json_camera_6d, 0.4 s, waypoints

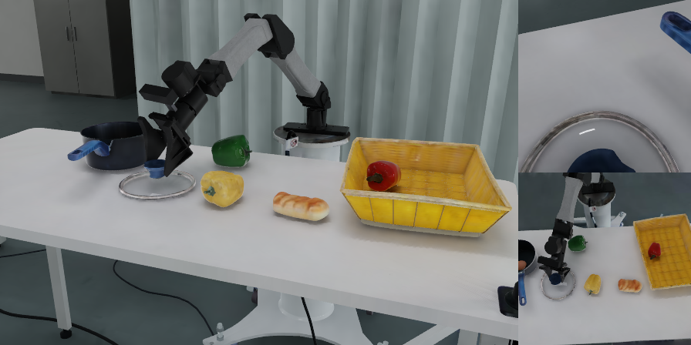R -225 -9 1205, -52 77 -37, -77 -22 60, 57. Camera 441, 0 -94 -34
{"arm": {"position": [-0.225, -0.009, 1.205], "rotation": [-0.380, -0.596, -0.707, -0.768, -0.223, 0.600], "gripper": 0.057}}

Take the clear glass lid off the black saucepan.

{"arm": {"position": [-0.225, -0.011, 1.205], "rotation": [-0.376, -0.595, -0.711, -0.774, -0.221, 0.594], "gripper": 0.074}}
